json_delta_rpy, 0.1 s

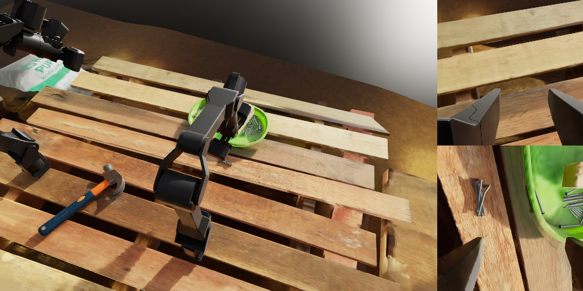R 315 -279 137, 31 1 -95, 95 -6 31, 60. L 302 265 272, 67 -6 -74, -10 -100 0, 35. Camera -173 -462 807, 54 25 -81, 42 -91 0

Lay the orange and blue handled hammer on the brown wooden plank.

{"right": {"grip": 0.69}, "left": {"position": {"x": -21.1, "y": -14.6, "z": -8.8}, "rotation": {"roll": 0.6, "pitch": 2.9, "yaw": -2.0}}}
